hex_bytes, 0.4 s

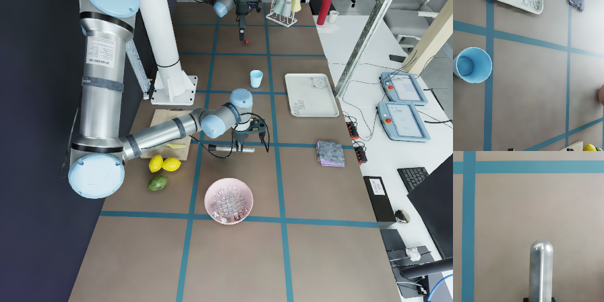R 43 854 590, 0 100 2, -5 2 -100, 23. L 70 690 1203, -4 76 -65, -4 -65 -76, 55. Camera 991, -1 83 56, 100 2 0

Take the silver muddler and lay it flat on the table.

802813AE5800800800FF08008027FC8008008005ED
